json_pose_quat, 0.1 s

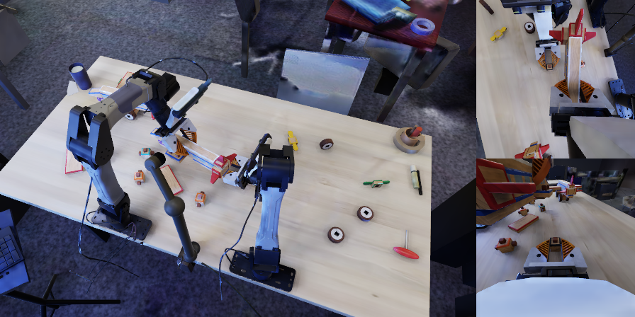R 309 -6 22, 14 97 -18, 99 -14 -1, 31. L 264 100 163, -17 -56 -81, -96 27 2, 31. Camera -246 -248 1037, 51 17 -85, 32 -95 0
{"right": {"position": [0.309, -0.006, 0.022], "rotation": [0.421, -0.583, -0.502, -0.480], "gripper": 0.031}, "left": {"position": [0.264, 0.100, 0.163], "rotation": [0.252, 0.578, -0.755, 0.180], "gripper": 0.031}}

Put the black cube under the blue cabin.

{"right": {"position": [0.309, -0.006, 0.023], "rotation": [0.421, -0.582, -0.503, -0.481], "gripper": 0.000}, "left": {"position": [0.265, 0.100, 0.164], "rotation": [0.251, 0.578, -0.755, 0.180], "gripper": 0.000}}
